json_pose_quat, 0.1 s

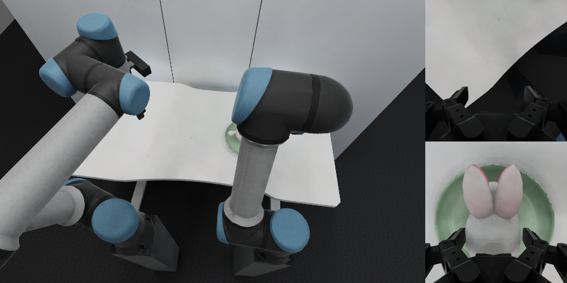R 477 -168 48, -1 0 -100, -100 -3 1, 85. L 325 246 385, 0 -1 -100, -68 -74 1, 85. Camera -161 -28 1006, 52 1 -85, 5 -100 1
{"right": {"position": [0.477, -0.168, 0.048], "rotation": [0.002, 0.719, -0.695, -0.005], "gripper": 0.085}, "left": {"position": [0.325, 0.246, 0.385], "rotation": [0.005, 0.932, -0.363, 0.005], "gripper": 0.085}}

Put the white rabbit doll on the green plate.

{"right": {"position": [0.478, -0.168, 0.075], "rotation": [0.001, 0.719, -0.695, -0.004]}}
